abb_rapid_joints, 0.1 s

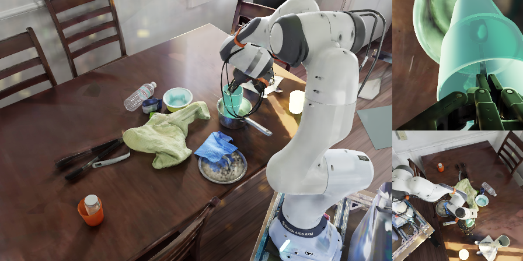R joints -62 23 11 -122 37 154 -84, 409 -468 140, 38 1 -92, 0 100 1, 9. Camera 63 586 1060, 29 -63 -72, -90 -43 1
MoveAbsJ [-62.2,22.9,10.6,-122.4,36.6,154.1,-83.7], vmax, fine, tool0;
g_MoveTo 8.7;

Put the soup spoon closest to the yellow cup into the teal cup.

MoveAbsJ [-62.7,22.4,11.1,-123.3,36.8,154.7,-84.1], vmax, fine, tool0;
g_MoveTo 0.0;
